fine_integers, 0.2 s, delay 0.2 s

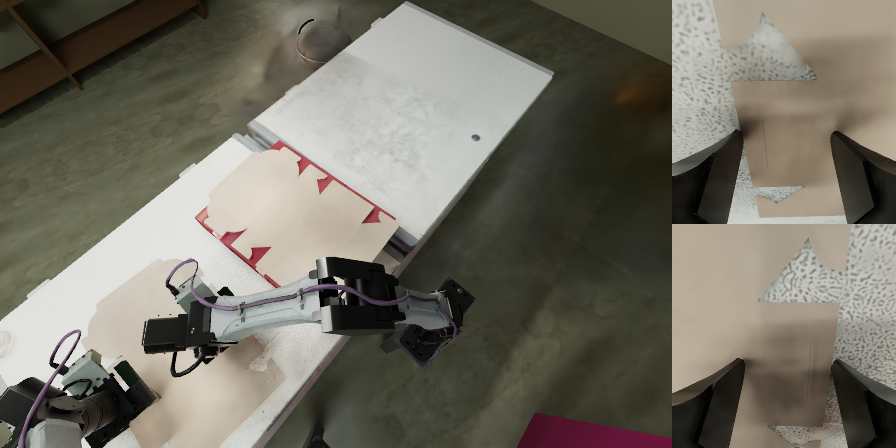R 324 124 18, 37 1 -93, -5 -100 -3, 72. L 338 347 16, 20 -4 -98, -5 -100 3, 72. Camera 90 18 777, 29 -31 -91, -72 -69 0
32389,12401,1787,-30617,885,-5850,7230,33838,34701,1601,30887,-784,3064,7152

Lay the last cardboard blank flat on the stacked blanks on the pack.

32414,12977,1736,-32093,450,-5970,7136,33791,34169,1573,32185,-913,3147,7000
